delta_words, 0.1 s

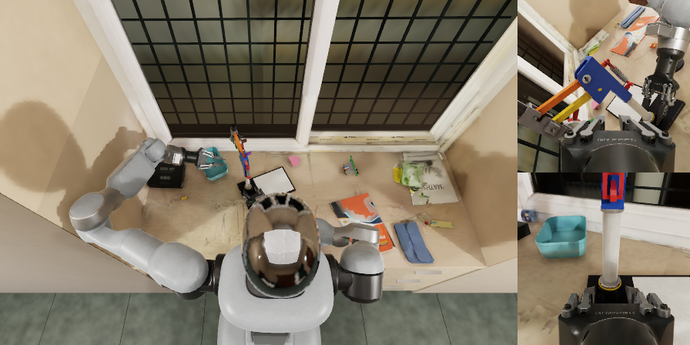R -72 1271 655, -35 49 80, 92 0 40, 47. L -174 1069 680, 85 50 15, -23 61 -76, 22. Camera 1309, -2 86 50, 100 2 0

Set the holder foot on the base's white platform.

R up 1 near 2 tipaway 0 open 8 L tipaway 0 open 1
